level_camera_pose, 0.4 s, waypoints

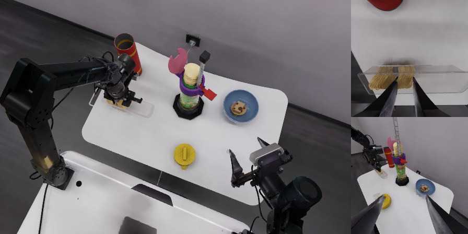R 196 670 122, -37 34 86, 92 0 39, 87. L -200 872 337, -1 100 -1, 93 0 -36, 30. Camera 912, 0 95 30, 100 0 0
R549667281463534586592500539087 L450718334499600499593500464030

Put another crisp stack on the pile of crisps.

R549667281463534586592500539088 L450717334499600500593501464024
